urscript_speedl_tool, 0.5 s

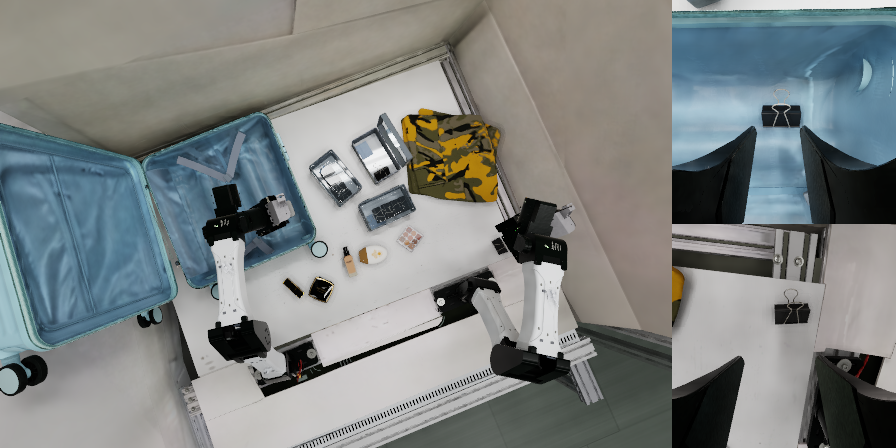R 506 927 30, 50 85 15, 46 -11 -88, 65. L -175 950 100, 61 74 29, 36 6 -93, 39. Camera 1061, 0 100 8, 100 0 0

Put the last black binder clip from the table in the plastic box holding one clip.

speedl(in_tool([0.020, 0.020, 0.060, 0.00, -0.01, 0.01]), a=5) # right
rq_move(79) # right
speedl(in_tool([0.000, 0.000, 0.000, 0.00, 0.00, 0.00]), a=5) # left
rq_move(148) # left
